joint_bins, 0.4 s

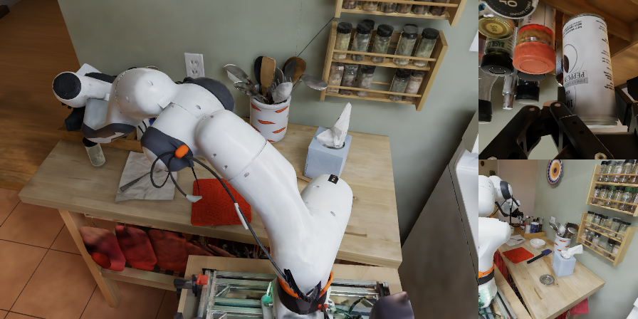R joints 67 52 -20 -70 -36 158 67, 564 705 179, 70 28 -66, -37 93 0, 50. Camera -449 115 964, 70 5 -71, 8 -100 0

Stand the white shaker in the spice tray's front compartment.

128 134 125 132 127 132 131 29
